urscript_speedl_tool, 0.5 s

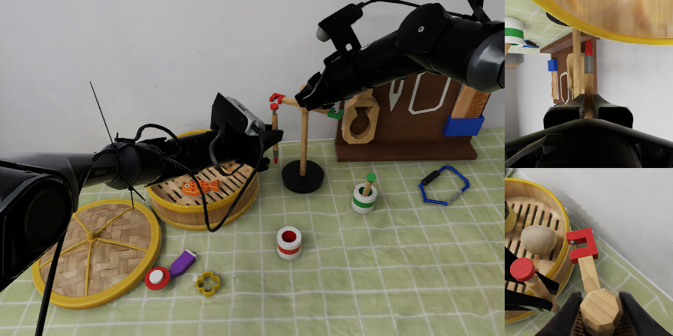R 69 338 513, -56 65 52, 68 0 74, 19. L 11 405 499, 82 24 53, -54 -1 84, 9. Camera 539, -5 70 71, 100 7 0

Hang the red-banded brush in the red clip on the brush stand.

speedl(in_tool([0.000, 0.001, 0.000, 0.00, 0.00, 0.00]), a=5) # right
rq_move(242) # right
speedl(in_tool([-0.002, 0.025, 0.018, 0.00, 0.01, -0.04]), a=5) # left
rq_move(255) # left
